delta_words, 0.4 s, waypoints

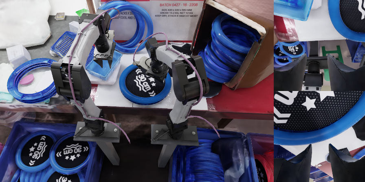R 118 777 573, 5 98 18, 44 -18 88, 31. L -165 650 571, 4 98 19, 99 -2 -12, 38. Camera 867, -2 84 54, 100 3 0

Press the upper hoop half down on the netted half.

R right 12 up 1 away 34 tipnear 5 cw 14 tipleft 3 close 9 L right 38 down 61 near 9 tipnear 9 ccw 1 tipleft 2 close 23
